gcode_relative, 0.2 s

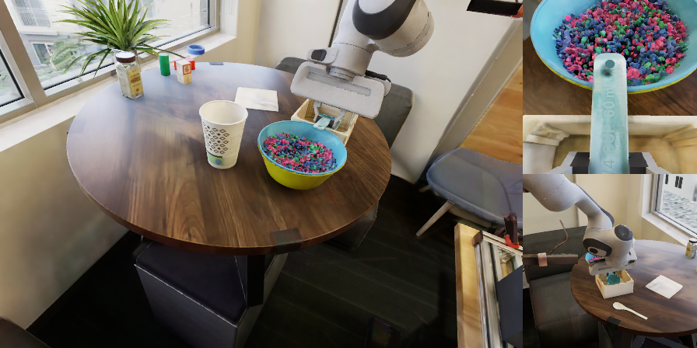R 565 -70 60, -3 47 -88, 100 6 -1, 21. Camera 450 505 373, 30 -69 -66, -86 -49 12

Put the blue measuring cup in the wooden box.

G91 G1 X0.0 Y0.0 Z0.0 A0.0 B0.0 C0.0 S10.6
